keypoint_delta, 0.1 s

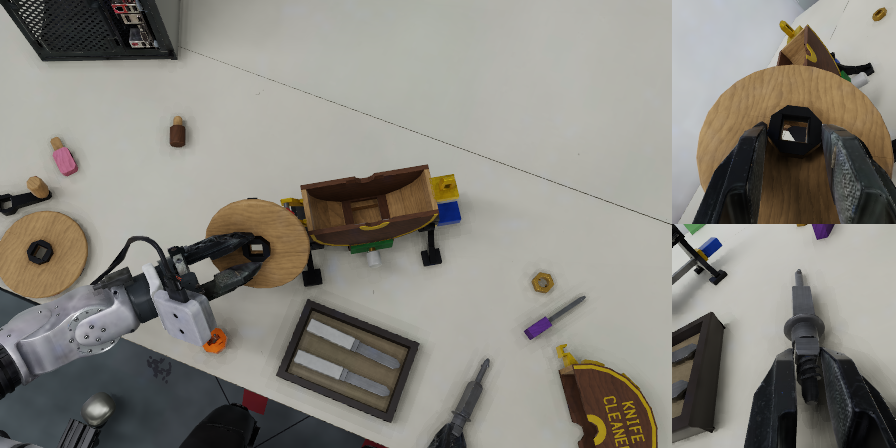R 137 927 33, 34 33 88, 77 44 -46, 12. L -96 787 219, 89 14 44, 20 74 -64, 31. Camera 942, 0 95 30, 100 0 0

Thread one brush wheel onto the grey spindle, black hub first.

R500480500505499498487490510 L540493502498451521511491473
